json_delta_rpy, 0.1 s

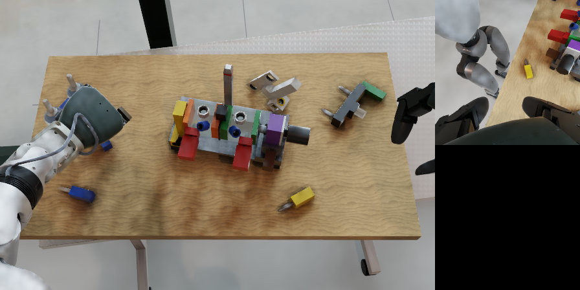R 278 -220 248, -34 59 -74, 92 36 -13, 41, tips -28 52 125, -26 100 122, -53 37 50. L 386 223 103, 22 17 -96, 60 -80 -1, 13, tips 16 70 117, 19 92 115, 49 35 46. Camera 1 3 803, 46 3 -89, 1 -100 -3

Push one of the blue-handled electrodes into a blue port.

{"right": {"grip": 0.47}, "left": {"position": {"x": 0.2, "y": -0.2, "z": 1.8}, "rotation": {"roll": 0.1, "pitch": -0.1, "yaw": 0.1}, "grip": 0.00}}
